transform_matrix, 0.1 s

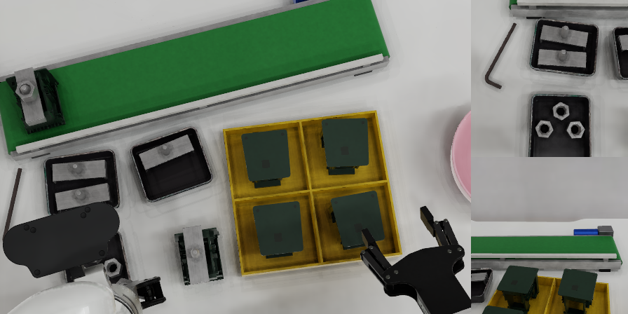R 246 -167 116, 84 11 -53, 13 -99 0, 62. L 250 140 94, 21 2 -98, 5 -100 -1, 19. Camera 166 35 950, 23 -5 -97, -22 -97 0
right matrix: 0.525 0.134 0.840 0.246 0.074 -0.991 0.112 -0.167 0.848 0.003 -0.530 0.116; gripper: 0.062
left matrix: 0.977 0.051 0.208 0.250 0.048 -0.999 0.016 0.140 0.208 -0.005 -0.978 0.094; gripper: 0.019

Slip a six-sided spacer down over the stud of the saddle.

right matrix: 0.527 0.134 0.839 0.246 0.074 -0.991 0.112 -0.167 0.847 0.003 -0.532 0.115
left matrix: 0.977 0.040 0.210 0.243 0.038 -0.999 0.013 0.110 0.211 -0.004 -0.978 0.111; gripper: 0.000
